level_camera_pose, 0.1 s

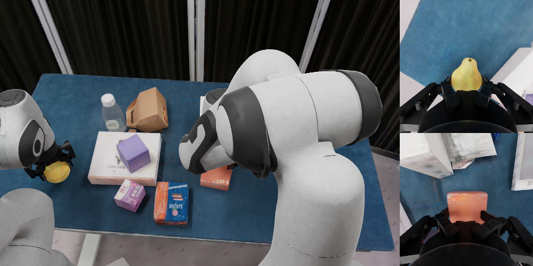R 46 979 577, 0 100 0, 97 0 -23, 85. L -431 945 545, 0 100 -1, 83 0 55, 67. Camera 1007, 0 81 59, 100 1 0
R511745394500600500597500477085 L392736386500600499583500555067

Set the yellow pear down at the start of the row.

R519744390500600499597500475085 L392728386501600499583500555045
